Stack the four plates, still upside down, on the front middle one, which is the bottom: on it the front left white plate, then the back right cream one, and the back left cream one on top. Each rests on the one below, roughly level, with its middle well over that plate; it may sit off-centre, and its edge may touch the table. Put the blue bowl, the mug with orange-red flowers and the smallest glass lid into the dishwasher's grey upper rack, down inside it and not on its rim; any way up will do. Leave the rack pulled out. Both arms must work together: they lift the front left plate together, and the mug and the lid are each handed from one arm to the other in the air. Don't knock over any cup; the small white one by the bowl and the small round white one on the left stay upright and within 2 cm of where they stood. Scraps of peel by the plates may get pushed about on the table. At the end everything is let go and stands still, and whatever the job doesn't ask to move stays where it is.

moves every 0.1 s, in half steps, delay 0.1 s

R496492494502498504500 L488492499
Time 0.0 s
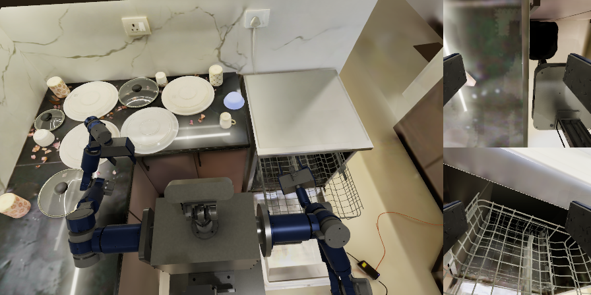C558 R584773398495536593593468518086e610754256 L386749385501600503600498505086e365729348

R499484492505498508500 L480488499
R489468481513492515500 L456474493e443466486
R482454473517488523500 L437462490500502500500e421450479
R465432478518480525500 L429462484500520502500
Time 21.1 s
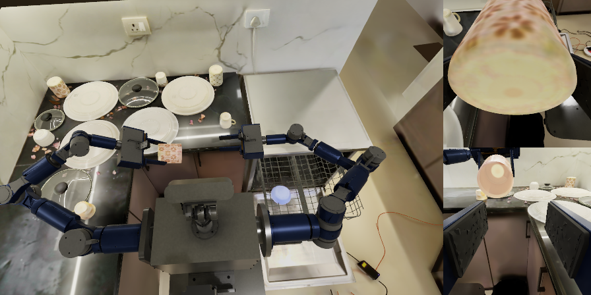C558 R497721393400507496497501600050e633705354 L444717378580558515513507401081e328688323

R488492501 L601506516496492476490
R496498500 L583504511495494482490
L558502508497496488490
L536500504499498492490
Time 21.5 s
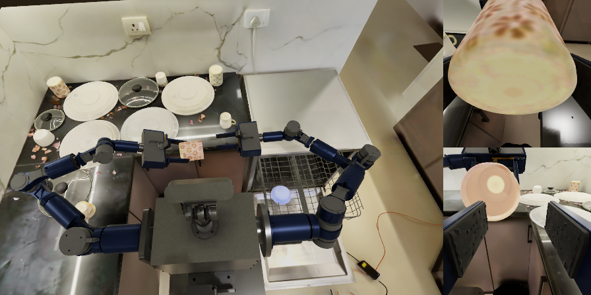C558 R494719394400506494494500600050e630706357 L465719381587545517519500402081e334690332

L516500503
hold
hold
hold
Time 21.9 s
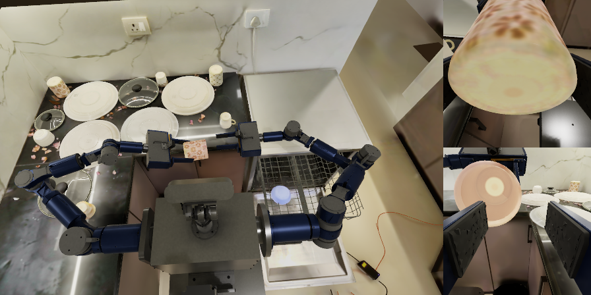C558 R494719394400506494494500600050e630707357 L468719381589543517520499402081e336690335

hold
R490500501500496502485
R480498501500492504485
R458496501500484506495
R438496502499478508500
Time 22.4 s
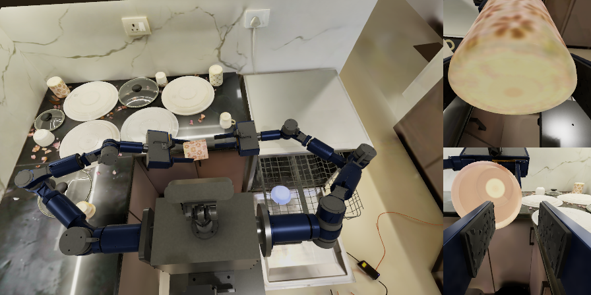C558 R491719394401504489489500599036e626708359 L468719381589543517520499402081e336690335

R430496496498486506500
R432498492498494502500
R448498491
R464500492
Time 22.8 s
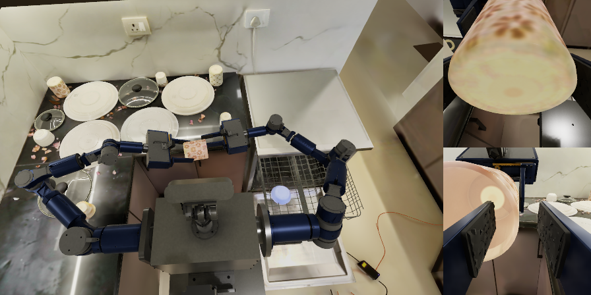C558 R478718393402500480480500598036e612712366 L468719381589543517520499402081e336690335

R482500495
R494500498
hold
hold
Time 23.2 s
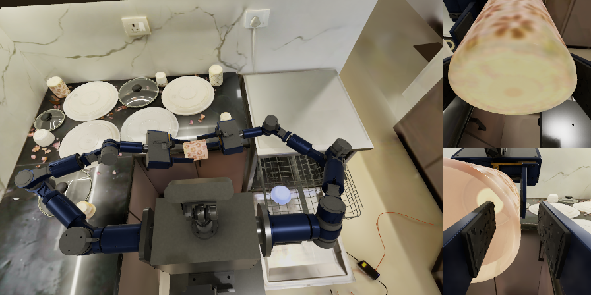C558 R474718392402500480480500598036e610713367 L468719381589543517519499402081e336690335

R500500502500500500464
R500500500500500500464
R502500500500500500488
R500500502502500500492
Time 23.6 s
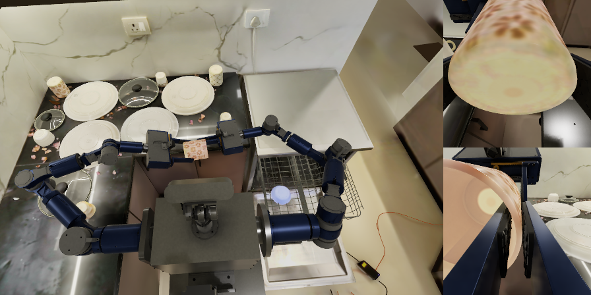C558 R474718392402500480480502598008e610713367 L468719381588543518519501402081e336690335

R500500500502500500492
R500500500502500500493
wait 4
L500500500500500500514
L500500500500500500505
hold
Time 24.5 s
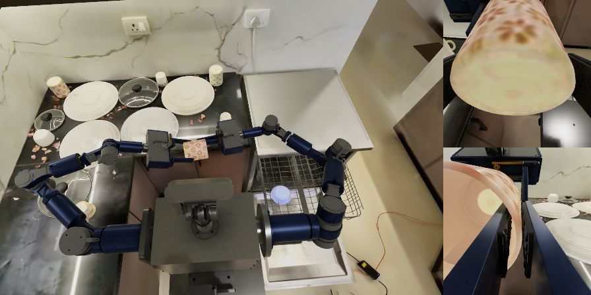C558 R474719392402501480480499598008e610713367 L468719382589543518520499402086e336690335

hold
hold
hold
hold
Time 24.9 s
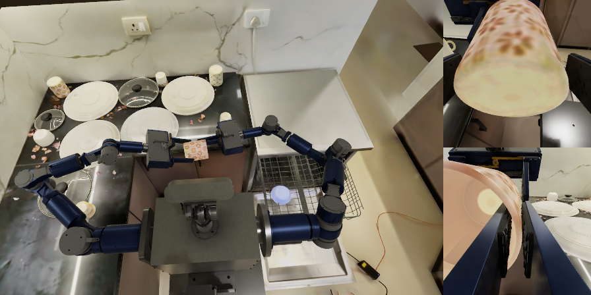C558 R474719392402501480480499598008e610713367 L468719382589543518520500402087e336690334

R514498503 L486498497
R528500504 L472498494
R557502512 L442496490
R581500517 L417494489
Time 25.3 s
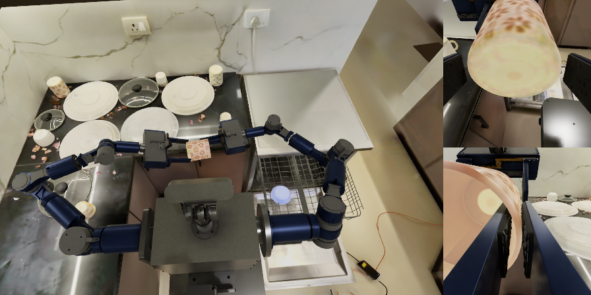C558 R479719393402501479479500598008e613712366 L463718381589542518519501402087e333691330

R602514510502500494493 L397496508498486500500
R612524501503498486493 L384496525498476500500
R607544481508496474493e570442466 L381496543500470500500
R601560462510494465493e566430464 L384498555500464500500
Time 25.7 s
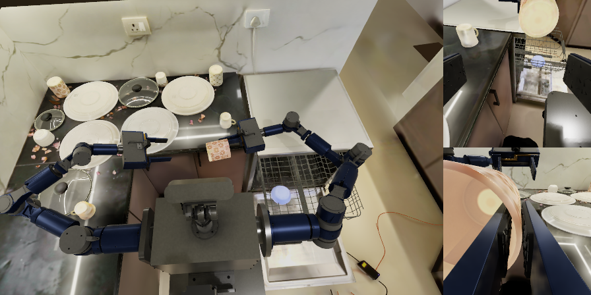C558 R500723394403509478478499598008e626707360 L441717383586543528530500405087e324696313

R599566456510494461493 L386500557500462500500
R597566456512494461493 L384500555500462500500
R597568454512492461493 L384498555500464500500
R597564456512492461493 L384498555500464500500
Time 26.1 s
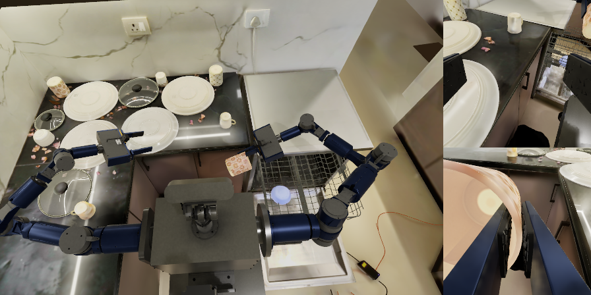C558 R522737384411538475472498596008e639694351 L416717395575543550556500417087e320697298

R597566456512494461493 L384498555500464500500
R595566454514494461493 L386498555502464500500
R597566454512494461493 L386498555502464500500
R597566456512494461493e525462457 L386498553500464500500
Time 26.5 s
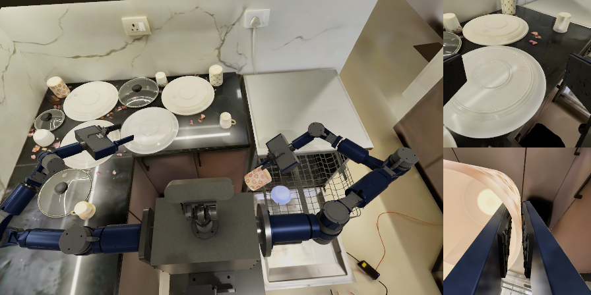C558 R543751373428565475466499594008e646686342 L391717408559542569576500435087e320698290

R595570460515492459493e518466463 L384498553500464500500
R591574462515492459493 L384500553500464502500
R574586473517490459493 L383508545500462502500
R559594484519488459493 L381512539502460502500
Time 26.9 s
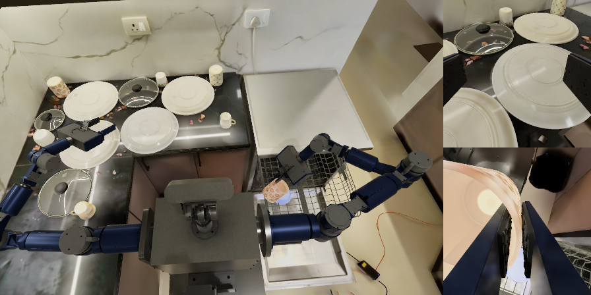C558 R562767364453586480461500592008e650681335 L366716419537543583592499460086e320699288

R545592493520490461493 L384518531502460500500
R534590494518490465493 L386524523500462502500
R532586494516488467493 L386526521500462502500
R532584496516488467493e458516560 L388526521500460502500
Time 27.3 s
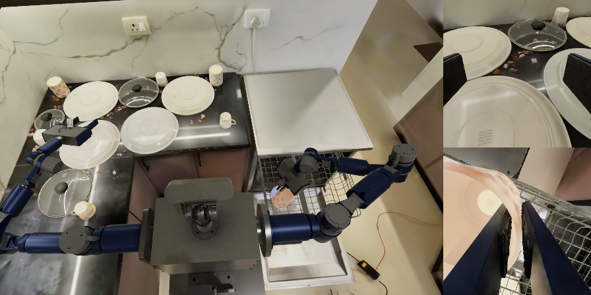C558 R572787363480598491455500589008e646683342 L340720426509542590599499490086e320699287

R524592496514488473493e454530561 L386528521500460502500
R518600497511486479493 L382526523500460502500
R510600495507488488493 L380528523500458502500
R502596496502490496493 L378528522500458502500
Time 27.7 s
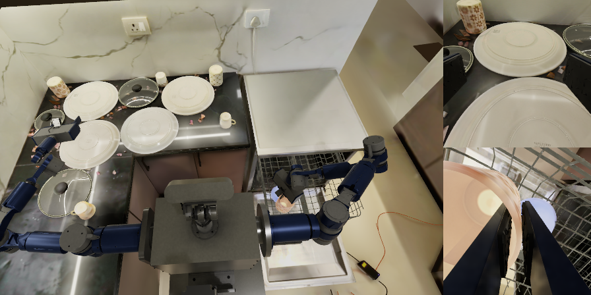C558 R577807362499600499448500585008e637691353 L314726431480542589598499522086e320699291

R502578498500494498493 L384528521498460502500
R500562498 L386526521498460502500
R500546498 L409522518500468502500
R500534498 L429518516500474500500
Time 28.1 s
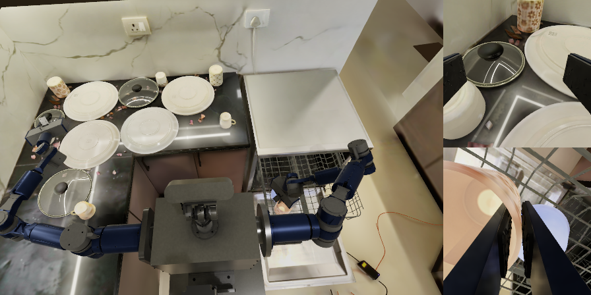C558 R577823361500600499445501583008e633701356 L288732435454542578586500551086e322700302

R500518500 L451512511500482500500
L471508508500490500500
L486504503
Re506504492
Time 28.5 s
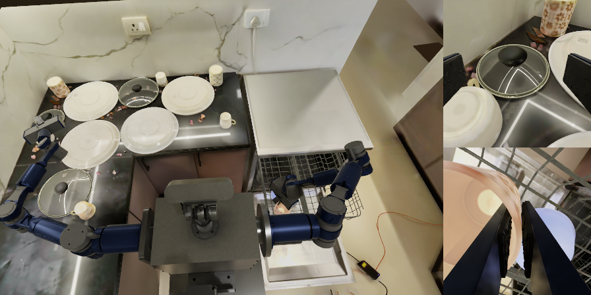C558 R577826361500600499445501583008e632704356 L279734437445542572579500561086e323701309

Re506504494
hold
hold
hold
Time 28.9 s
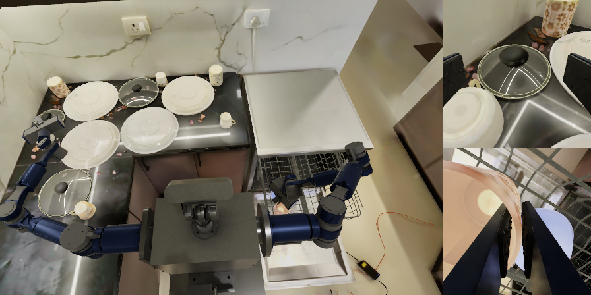C558 R577826361500600500445500583008e632704356 L278734437445542572579500561086e324701309

hold
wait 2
R500500500500498500533 L496508506500500504500
R500500500500498500533 L489516513498502506500
R500500500500500500515 L476530527496504508500
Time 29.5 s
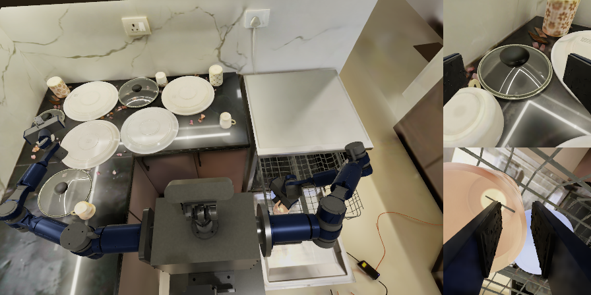C558 R577826361500600500444501583032e632704356 L277735438444542572579501561086e324701311

L468540538495506510500
R500484500 L469540540495506510500
R500470500 L471536540498504508500
R500438500 L473528540
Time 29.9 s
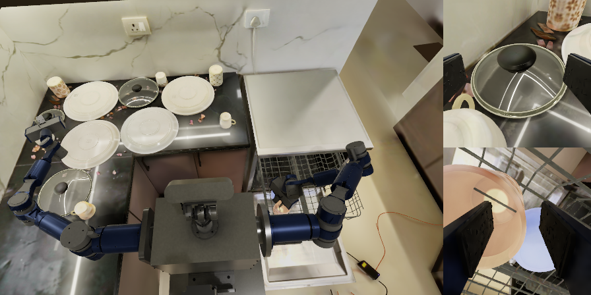C558 R577824361500600500444501583040e633702356 L270743446444540572581508558086e328703319

R502410500 L476524537
R502402502 L480518533
R500402502 L484514529
R500430502 L489510521
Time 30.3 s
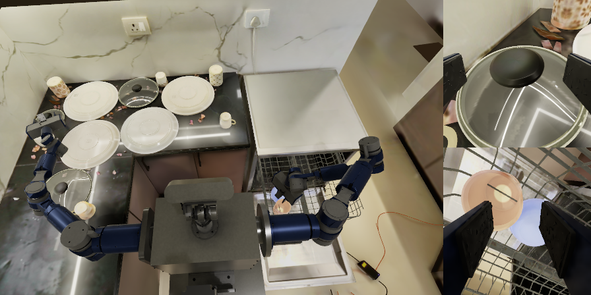C558 R577806361500600499444501583040e637692354 L265748453444540573581510558086e334706330

R500458502 L493506518
R500480502 L495506510
R500496500 L498502508
L496502506
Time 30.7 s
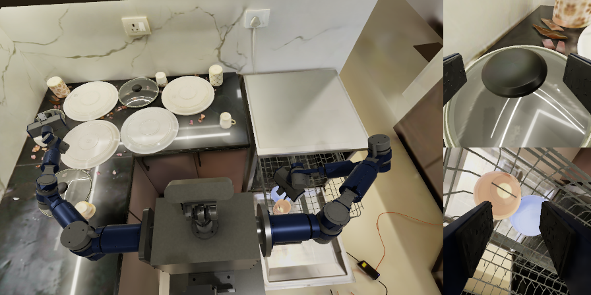C558 R577797361500600500444500583040e638686352 L263750456444540573581510558086e339706336

L498502508
L500500504
L500498502
hold
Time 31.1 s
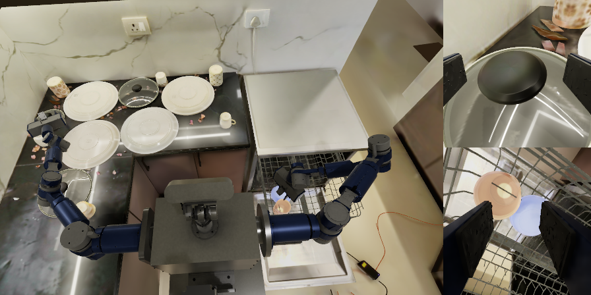C558 R577797361500600500444500583040e638686352 L263750457444540573581509557086e342705339

hold
hold
hold
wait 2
L500500500500500500460
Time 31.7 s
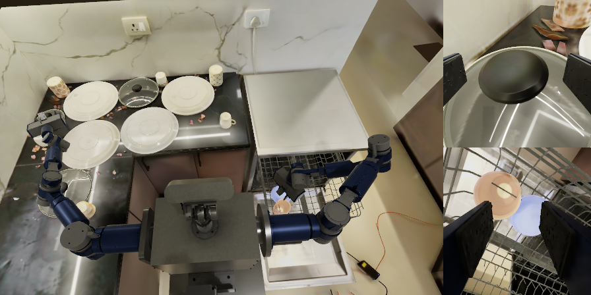C558 R577797361500600500444500583040e638686352 L262750457444540573581509557086e342705339

L500500500500500500460
L500500500500500500460
L500500500500500500460
L500500500500500500460
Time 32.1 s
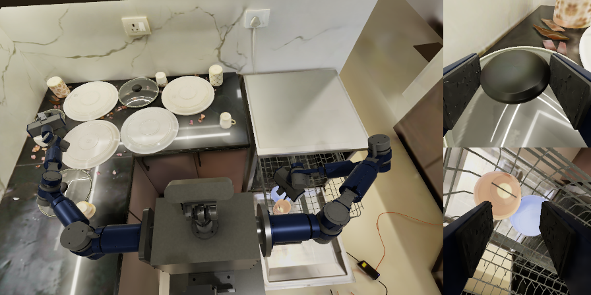C558 R577797361500600500444501583040e638686352 L262750457444540573581509558057e342705339

L500500500500500500460
L500490498
L502480496
L504458492
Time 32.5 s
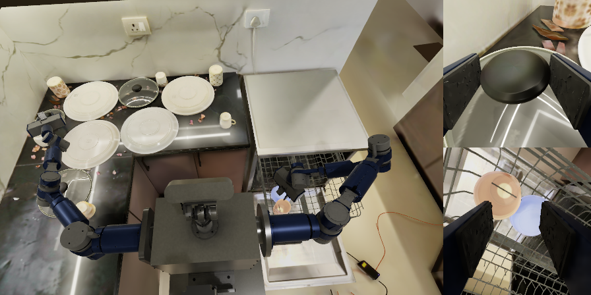C558 R577797361500600500444501583040e638686352 L263749457444540573581510557057e340704338

L507438488
L511432481
L518432475
L511450479
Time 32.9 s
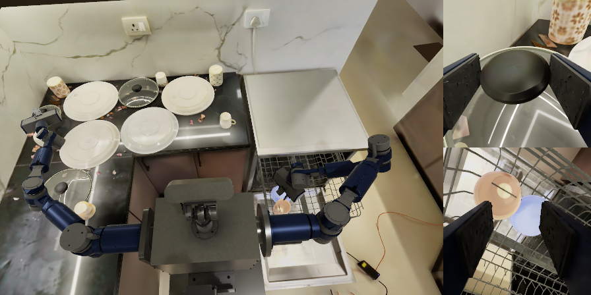C558 R577797361500600500444501583040e638686352 L265737453444540572581510558057e333700330

L507466484
L504484492
L500494498
hold
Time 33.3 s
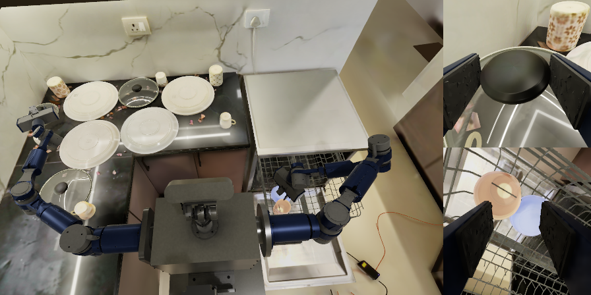C558 R577797361500600500444501583040e638686352 L267731451444540572581509558057e330697325

hold
hold
R496492502498502504510 L510496497498504502490
R494484502496504508510 L520494495498506504490
R486466503493508516500 L541488489498514506490
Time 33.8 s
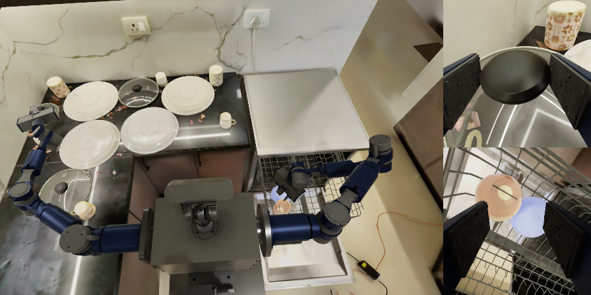C558 R576796361498600498444501583048e640685350 L269730450445540573582511556057e329697323

R478452505489512523500 L559484482498520506490
R471438508486516529500 L572480476498524508490
R469430510484518533500 L584478473495526512490
R465424512482518537500 L594474470493530512490
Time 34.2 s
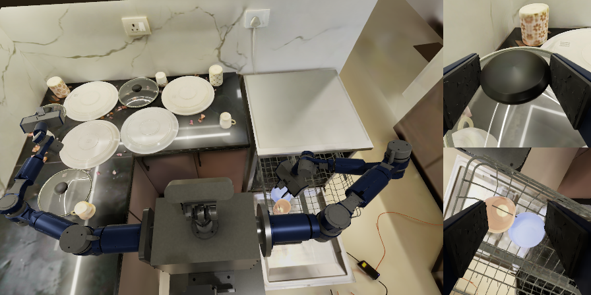C558 R571785362479597490452499588049e646681342 L283727447455539580589517542057e324697312

R461418512482520539500 L600470468493534512490
R449416513481518543500 L606468467495534512490
R439416516483516545500 L612468465495536512490
R423418519485514547500 L612468467493536512490
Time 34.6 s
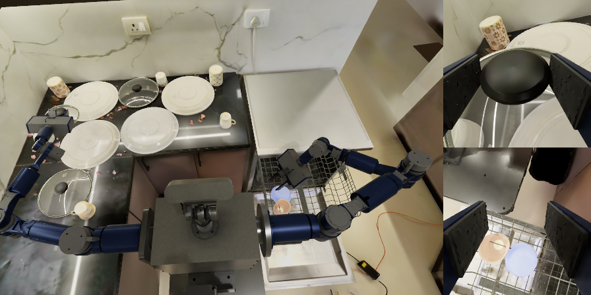C558 R561767365449584481464499593049e650680334 L307721440474540588595528515057e321697301

R411420520487512549500 L612470467493536512490
R408422522487510549500 L614470467495536512490
R409422520487510549500 L614468465495536512490
R407422520487510549500e486520525 L616470465495538514490
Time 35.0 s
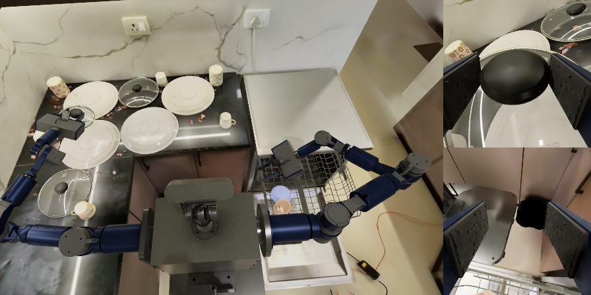C558 R542750370420557480474497596049e650684335 L332715433495544590592538487057e320696295

R409424520489510549500e482526531 L614470465495538514490
R408422522489510549500 L615480461501538518490
R409422520487510549500 L615486457509540523490
R411426518487508547500 L609494455514542525490
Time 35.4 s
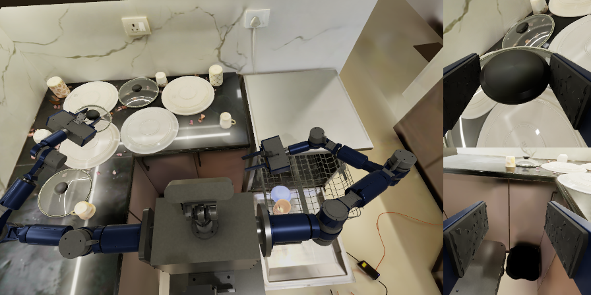C558 R521732374404522484482496598049e646692342 L358710424516545588577550460057e320696293

R417432519487508545500 L603498456518542525490
R433446516490506537500 L603502456518540527490
R449458511492504528500 L603502454516540527490
R466470506495504518500 L605502454518540527490
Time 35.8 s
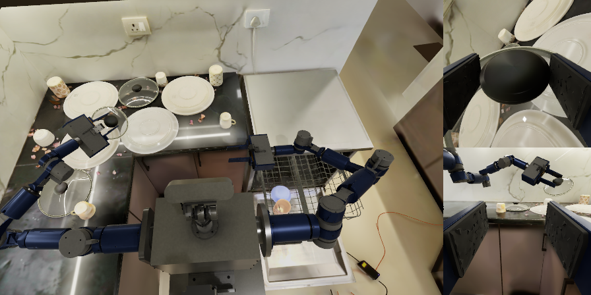C558 R505719378401490488488499599049e640704348 L381709415536539585549569447057e320698289

R480484505497502512500 L603500454518540525490
R490492501 L603500454518542527490
R496498500 L605500454516540525490
L605500452516540525490
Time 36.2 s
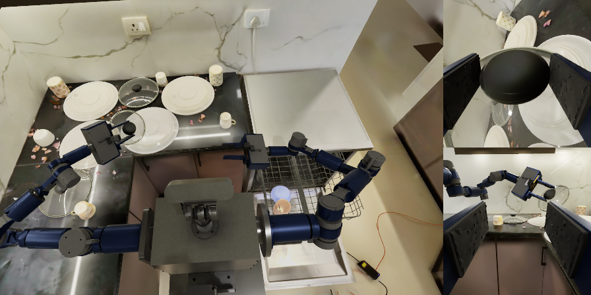C558 R501716379402483490490500599049e636709350 L404710405553537576516584448057e320697291

L605502454518542527490
L605502454518542527490
L605500454518542527490
L605500454518540527490
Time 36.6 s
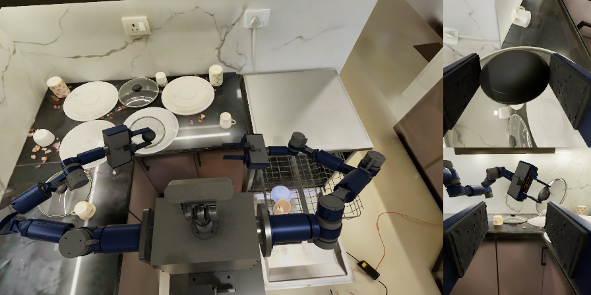C558 R501715379402483490490500599049e636709350 L427710395567540562482590460057e321693301

L605500452518540527490
L605502452518542527490
L605502452518542527490
L601502454518540527490
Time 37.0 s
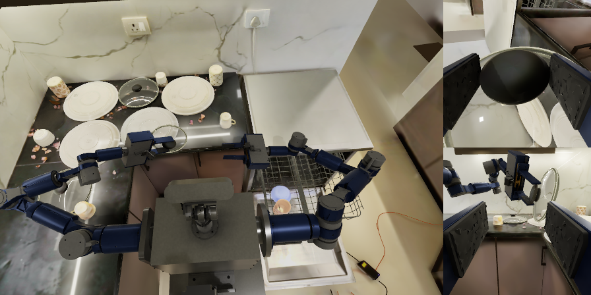C558 R501715379402483490490500599049e636709350 L449711384575548545454587483058e327685319

L597500454516540525490e564454590
L580500463513532521490e559462574
L566502470511526517490
L541500481509518511490
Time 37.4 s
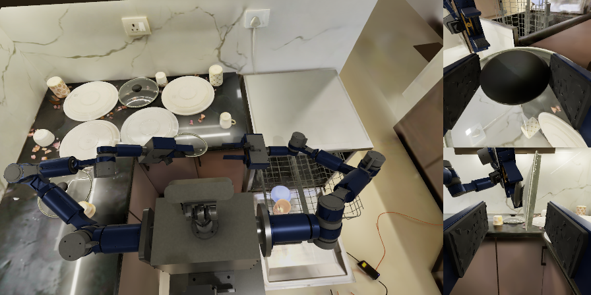C558 R501715379402483490490500599049e636709350 L468711376576557531438578507058e339675336

L525502488504510506490
L512502495
L504500496
hold
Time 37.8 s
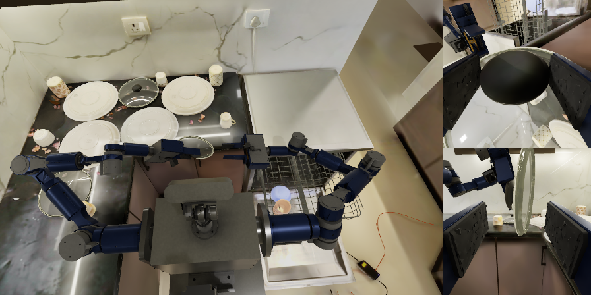C558 R501715379402483490490500599049e636709350 L473711373576560527436575514058e344672340

hold
R492498499498500500492
R482498499498502500492
R462494500
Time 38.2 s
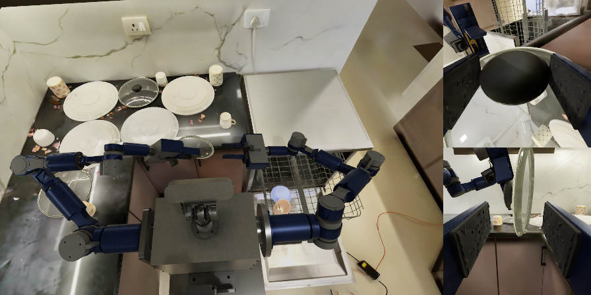C558 R500715380402483491491501600043e635710351 L473711373576560527436575514058e344672340

R446492501498500500500
R444492496
R446490495
R460492496
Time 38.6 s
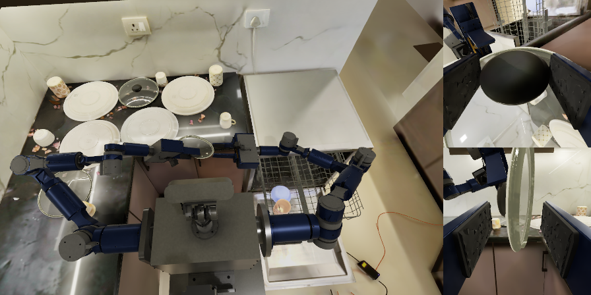C558 R489713379402482492491502600042e630711355 L473711373576560527436575514058e344672340

R474494496
R488498499
hold
hold
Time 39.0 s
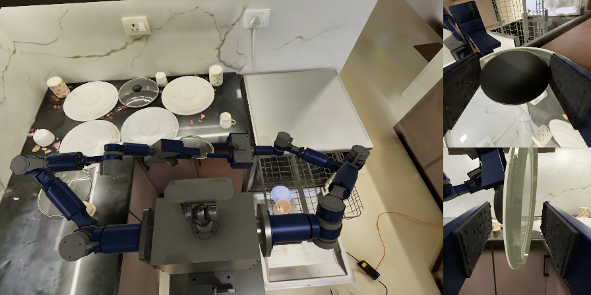C558 R485712379402482491491502600042e626712358 L473711373576560527436575514058e344672340

hold
R500502500500500500460
R500500500500500500460
R500500500500500500482
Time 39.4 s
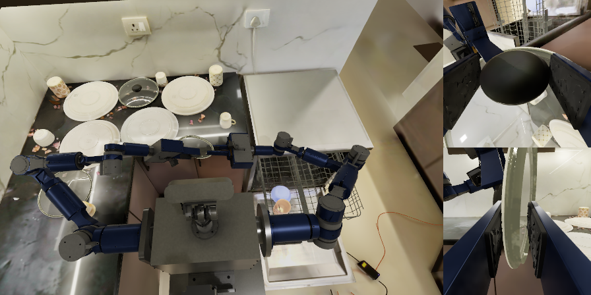C558 R485712379402482491491502600016e626712358 L473711373576560527436575513058e344672340

R500500498500500500485
R500500498500500500485
R500500500500500500485
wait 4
L500500500500500500529
L500500500500500500529
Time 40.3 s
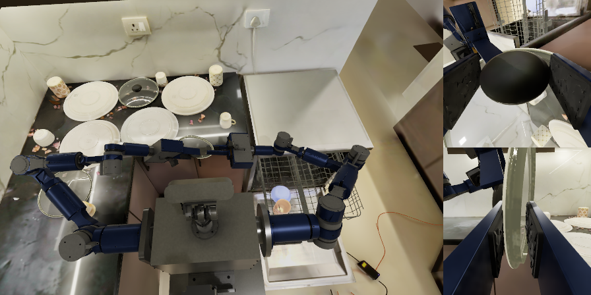C558 R485713379402482492491502600015e626712358 L473711373576559527436575514063e344672340

L500500500498498500518
hold
hold
hold
